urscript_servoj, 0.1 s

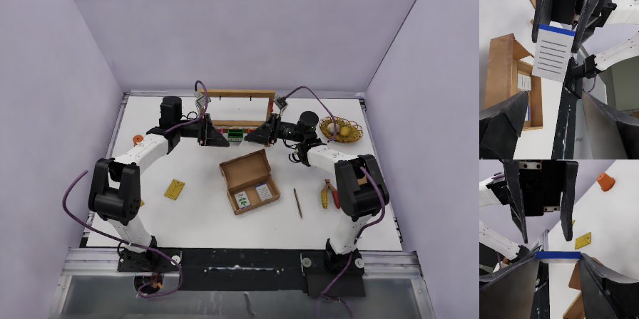R joints 16 106 60 49 -62 51, 366 -24 235, 19 98 2, 63 -11 -77, 43. L joints -14 101 67 7 73 -29, 343 59 228, 4 -99 -15, -57 -14 81, 66. Camera -149 10 974, 50 0 -87, 1 -100 1
servoj([0.2871, 1.8460, 1.0398, 0.8635, -1.0841, 0.8950]) # right
rq_move(134) # right
servoj([-0.2421, 1.7547, 1.1764, 0.1181, 1.2705, -0.5072]) # left
rq_move(71) # left

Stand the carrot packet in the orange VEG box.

servoj([0.2925, 1.7378, 1.0450, 0.4784, -0.8498, 0.6186]) # right
rq_move(168) # right
servoj([-0.3392, 1.5708, 1.0326, -0.0426, 0.9841, -0.4749]) # left
rq_move(68) # left
